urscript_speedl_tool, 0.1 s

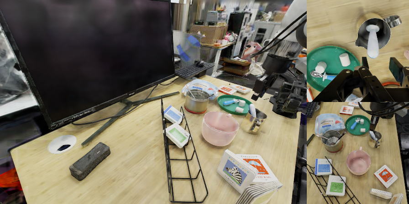R 434 283 523, -4 100 6, -82 0 -58, 40. Camera 439, 2 53 85, 100 -3 0

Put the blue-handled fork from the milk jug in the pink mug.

speedl(in_tool([0.006, -0.003, 0.023, 0.00, 0.00, 0.00]), a=5)
rq_move(138)
